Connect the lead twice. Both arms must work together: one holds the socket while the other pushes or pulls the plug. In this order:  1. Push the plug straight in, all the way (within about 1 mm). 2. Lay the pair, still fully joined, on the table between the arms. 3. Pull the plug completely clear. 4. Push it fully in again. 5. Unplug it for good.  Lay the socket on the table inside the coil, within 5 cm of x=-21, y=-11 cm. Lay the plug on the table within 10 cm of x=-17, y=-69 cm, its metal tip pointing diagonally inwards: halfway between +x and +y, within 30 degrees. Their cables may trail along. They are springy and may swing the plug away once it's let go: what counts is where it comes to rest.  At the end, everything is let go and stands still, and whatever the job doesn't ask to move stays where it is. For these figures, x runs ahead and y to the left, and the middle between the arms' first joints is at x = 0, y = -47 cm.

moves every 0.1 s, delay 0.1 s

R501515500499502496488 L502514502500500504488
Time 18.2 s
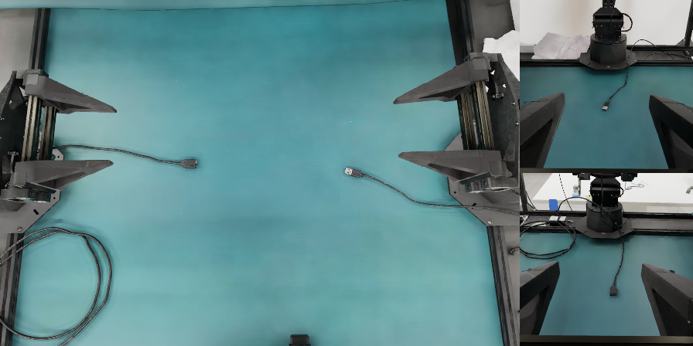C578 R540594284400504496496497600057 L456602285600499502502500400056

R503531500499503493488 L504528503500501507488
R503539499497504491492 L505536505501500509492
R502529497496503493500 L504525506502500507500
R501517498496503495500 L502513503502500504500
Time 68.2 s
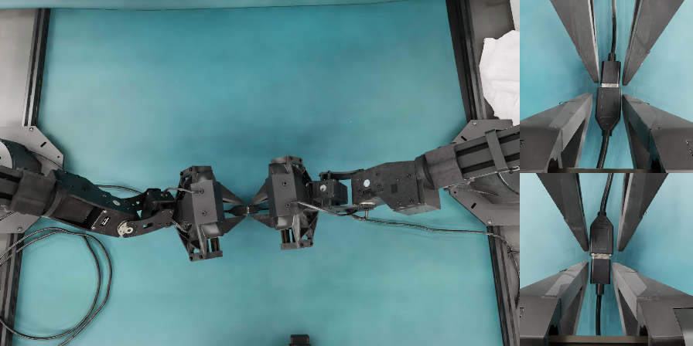C578 R497662267425566492487498599014 L492661269574566512516500401016

R521507502499501497490 L490509498499500502490
R517504501 L493506498
R513498501499501501490 L494504499501500500490
R513498501 L495503499501500500490
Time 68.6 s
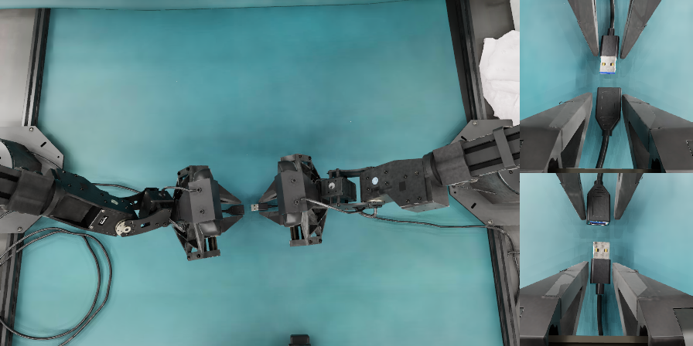C578 R501664268426567492488498599014 L491662269574567512517499401016

R512499500498501501490 L494504499
R510500499 L495504498
R508501499 L495505498
R506501499 L495506498
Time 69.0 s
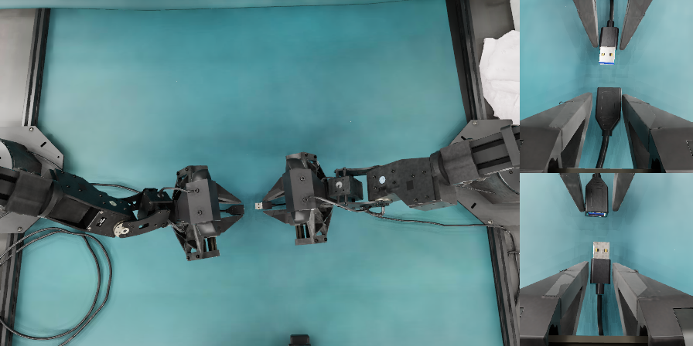C578 R503663269425566492488498599014 L491661269574566513517499401016

R506501499 L495506499
R506501499 L495506499
R506501499 L495506499
R506501499 L495506499
R505501499 L495506499
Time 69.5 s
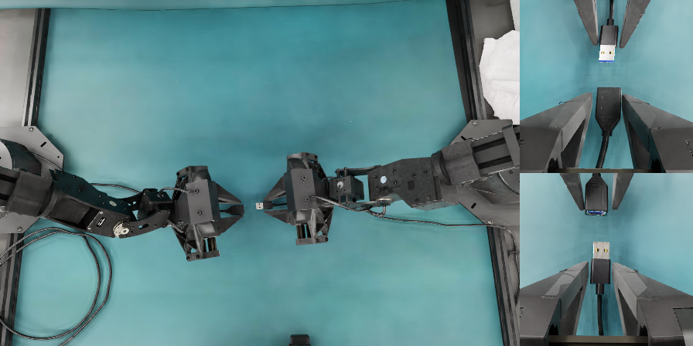C578 R504663269425566492488498599014 L491661269574566513517499401016

R503501498 L495505499
R502501498 L497504499
R503502498 L498503499
R502502498 L499502500
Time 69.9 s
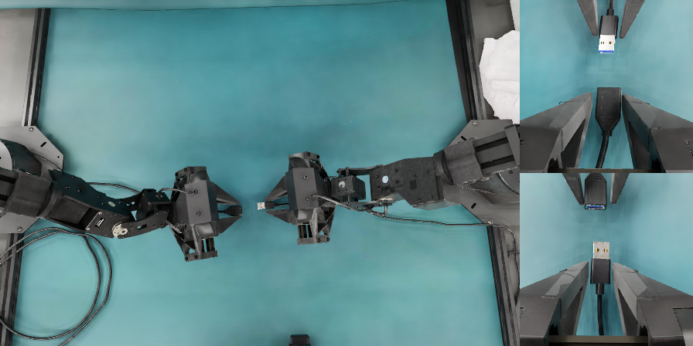C578 R504663269425566492489499599014 L490662268574566512517500401016

R502501498 L499502500
R502501498 L499502500
R502501498 L499502500
R502501498 L499502500
R502501498 L499502500
R502501498 L499502500
L499502500
R501501499 L499502500
R501501499
R501501499
R501501499
R501501499
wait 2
R510500500500504500490 L487496495500508499490
R520498501500509500490 L475491491500516499490
R524496499501511500490 L467484485500521498490
R523496498500512500490 L466481483501521498490
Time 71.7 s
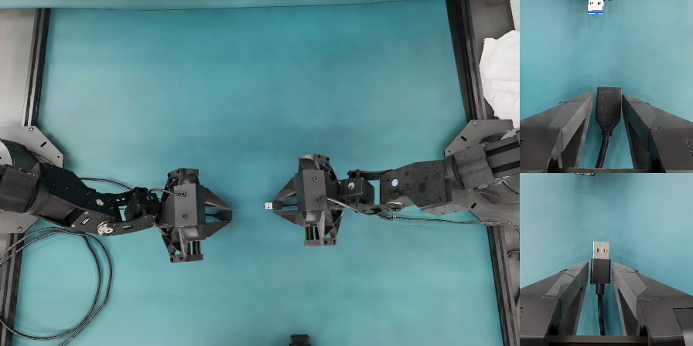C578 R509663269425566497495499600014 L484662266574567503506498400016

R519498500500510500490 L472485487502517498490
R517498500500510500490 L472486485501515499490
R518498499500510500490 L470487482501515499490
R518498498500510500490 L468487479501516499490
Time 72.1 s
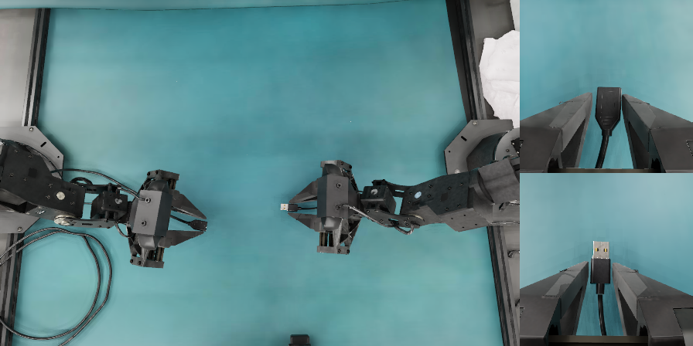C578 R516661268425566507508499600014 L472657260574566487485498401016

R519499497500509500490 L466488478501516498490
R519499497501509500490 L466488478501516498490
R519499496501509500490 L465489477500516499490
R513500497501506500490 L477494485501511499490
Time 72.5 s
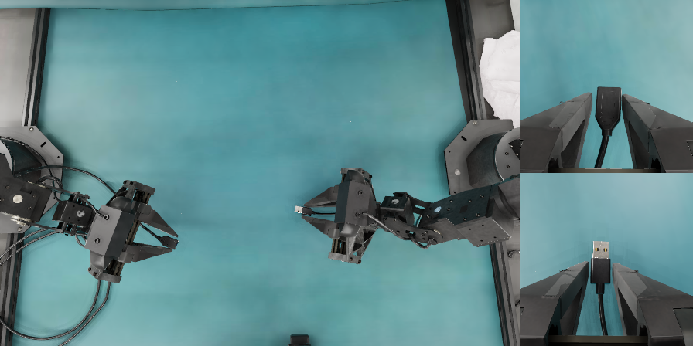C578 R522660266426566513518500598014 L462653253571565475469498405016

R513501497501506500490 L476495486501511499490
R514501497501508499490 L472494484501512499490
R518501494502508499490 L465493479501515499490
R519501492501509499490 L464494478500516499490
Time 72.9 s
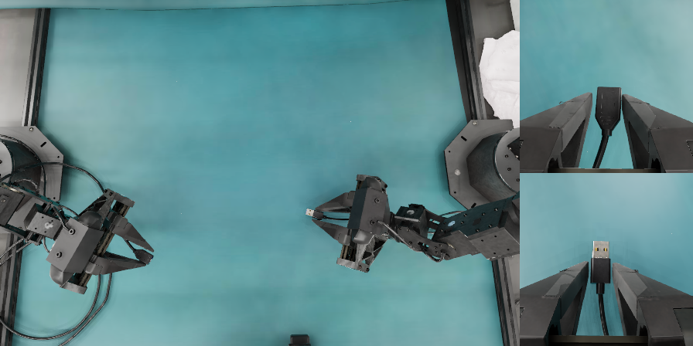C578 R527660265427566520527500596014 L453651247568565465456498410016

R519500492501509500490 L463497479500517500490
R516500492501509500490 L466498481501516500490
R516500491501509500490 L465500483501518499490
R516501489501510499490 L464502483501519499490
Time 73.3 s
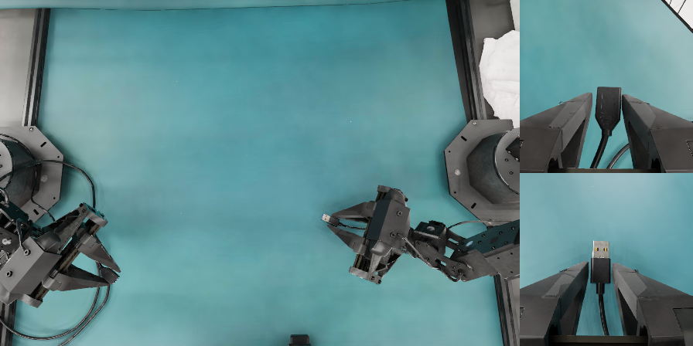C578 R534660262430566528537500593014 L440650240561564453440498420016

R514502490502508499490 L469503486501517499490
R515504489502509499490 L469505486501519499490
R517506488502510499490 L466508486501521500490
R512505491502508499490 L474507490501517500490
